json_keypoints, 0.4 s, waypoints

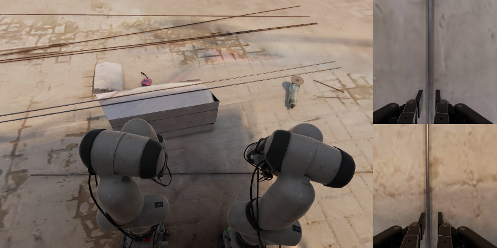R 342 -377 44, 0 0 -100, -100 -9 0, 22. L 297 199 44, 0 0 -100, 100 10 0, 22. Camera -168 46 1209, 57 3 -82, 8 -100 2
{"right": {"points": [341.6, -376.8, 164.2, 362.5, -374.9, 44.2, 320.6, -378.6, 44.2]}, "left": {"points": [297.6, 199.6, 164.3, 318.4, 201.3, 44.2, 276.3, 197.2, 44.3]}}

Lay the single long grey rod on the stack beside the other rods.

{"right": {"points": [349.2, -377.4, 145.3, 370.2, -375.6, 25.3, 328.3, -379.7, 25.3]}, "left": {"points": [296.7, 199.7, 145.4, 317.2, 201.4, 25.3, 275.7, 197.4, 25.4]}}
